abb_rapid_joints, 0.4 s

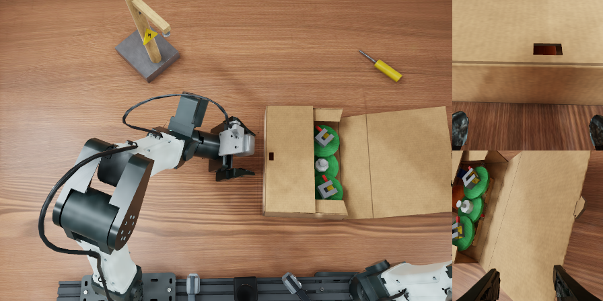R joints -66 97 75 -89 -41 -81, 194 -419 152, 50 53 -69, 24 -85 -47, 41. L joints -23 111 50 0 54 56, 296 -14 41, -2 -84 -54, -100 4 -3, 80. Camera 20 2 890, 32 4 -95, -1 -100 -5
T_ROB_R: MoveAbsJ [-65.6,97.3,75.2,-88.6,-41.2,-80.6], vmax, fine, tool0;
T_ROB_R: g_MoveTo 41.2;
T_ROB_L: MoveAbsJ [-23.0,110.6,50.1,0.2,53.6,56.4], vmax, fine, tool0;
T_ROB_L: g_MoveTo 80.3;

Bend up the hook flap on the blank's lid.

T_ROB_R: MoveAbsJ [-70.6,101.1,82.0,-86.5,-47.9,-65.0], vmax, fine, tool0;
T_ROB_R: g_MoveTo 33.6;
T_ROB_L: MoveAbsJ [-23.1,110.0,48.7,0.9,56.6,55.4], vmax, fine, tool0;
T_ROB_L: g_MoveTo 80.5;
